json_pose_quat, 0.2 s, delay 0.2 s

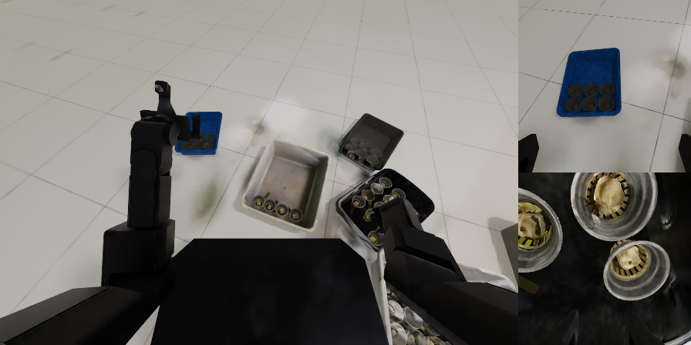R 369 -474 104, -15 -1 -99, -97 -21 15, 33. L 609 270 475, 84 10 -53, 3 -99 -14, 99. Base. Camera 219 26 833, 50 0 -87, 0 -100 0
{"right": {"position": [0.369, -0.474, 0.104], "rotation": [0.052, 0.776, -0.627, -0.054], "gripper": 0.033}, "left": {"position": [0.609, 0.270, 0.475], "rotation": [0.068, -0.874, 0.020, -0.481], "gripper": 0.099}, "base": [0.000, 0.000, 0.000]}

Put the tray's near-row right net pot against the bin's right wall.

{"right": {"position": [0.368, -0.479, 0.105], "rotation": [0.053, 0.773, -0.630, -0.053], "gripper": 0.034}, "left": {"gripper": 0.100}}
